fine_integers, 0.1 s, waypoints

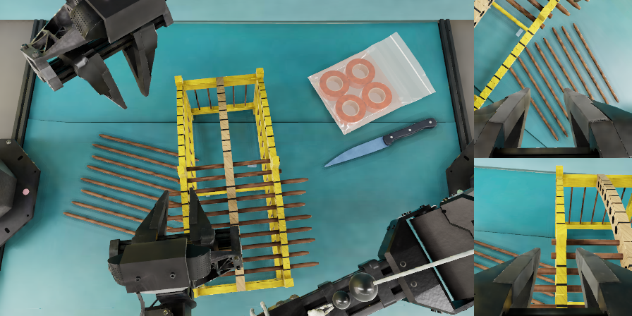R -39 85 208, 94 9 -33, 11 -99 3, 27. L 72 134 283, -47 -21 -86, -67 72 19, 26. Camera -135 6 694, 29 1 -96, 0 -100 -1
-3862,8489,20766,-25253,-1697,-17963,2712,7167,13415,28278,10194,-23979,125,2581

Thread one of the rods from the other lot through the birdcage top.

-3443,8301,21826,-25043,-1272,-18096,2826,10697,22551,23824,15547,-25043,693,1930
